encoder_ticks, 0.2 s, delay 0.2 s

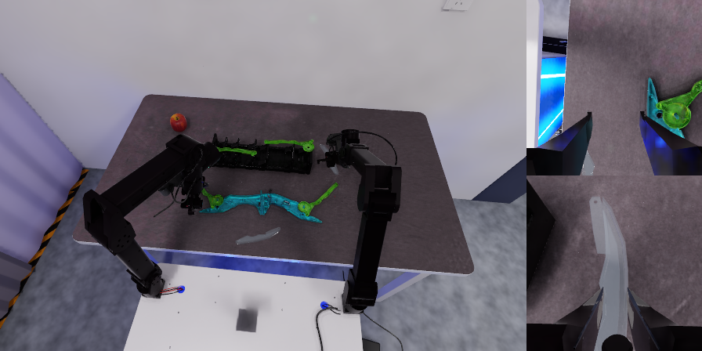R joints -1 125 90 -21 -7 -11, 537 -283 40, 53 13 -84, 24 -97 0, 20. L joints -28 94 85 -89 -5 -126, 232 198 166, -9 14 -99, 99 12 -7, 42. Camera -180 -47 941, 57 4 -82, 7 -100 0
2039,3475,3075,1807,1969,1918,20,1726,3120,3012,1037,1991,611,42

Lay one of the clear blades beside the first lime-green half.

2039,3473,3078,1811,1968,1916,7,1726,3120,3012,1037,1991,611,41
